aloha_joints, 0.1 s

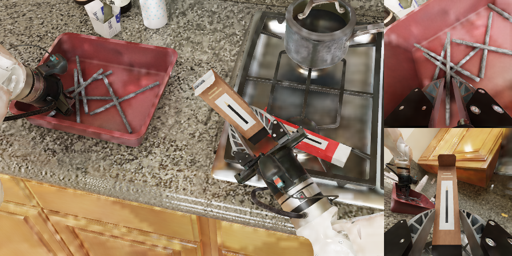R joints 9 -53 -58 -107 35 -33 -74, 533 -31 145, 78 56 26, 37 -76 53, 46. L joints -9 -59 56 -28 -87 17 -48, 686 369 20, 49 -19 -85, -64 -74 -20, 16. Camera -13 -19 839, 60 9 -79, 6 -100 -7
[-0.163, -1.022, 0.984, -0.494, -1.525, 0.292, -0.834, 0.19, 0.150, -0.931, -1.019, -1.873, 0.607, -0.577, -1.283, 0.53]

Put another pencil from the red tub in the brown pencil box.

[-0.160, -1.026, 0.984, -0.483, -1.525, 0.292, -0.840, 0.09, 0.150, -0.931, -1.019, -1.873, 0.607, -0.577, -1.283, 0.36]
